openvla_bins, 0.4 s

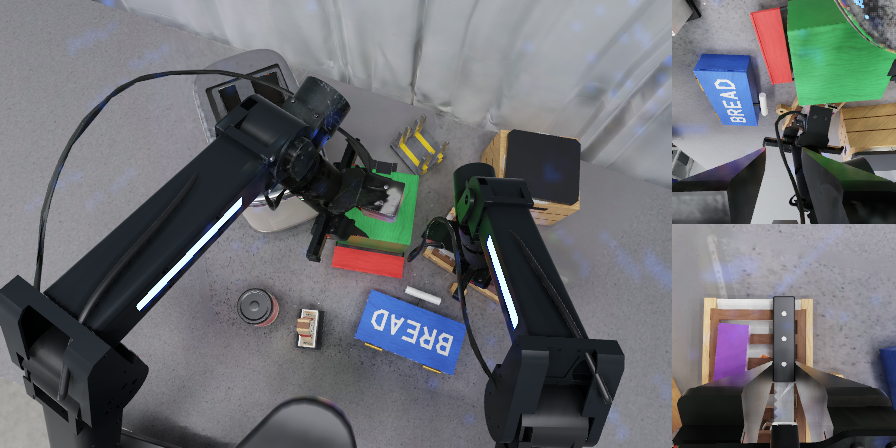R 258 82 769, 32 45 83, -56 80 -22, 20. L 40 -2 621, 56 42 72, 33 -90 27, 31. Camera 797, 0 -26 -97

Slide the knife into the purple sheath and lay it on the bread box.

125 125 93 127 133 150 0 142 137 152 128 128 128 110
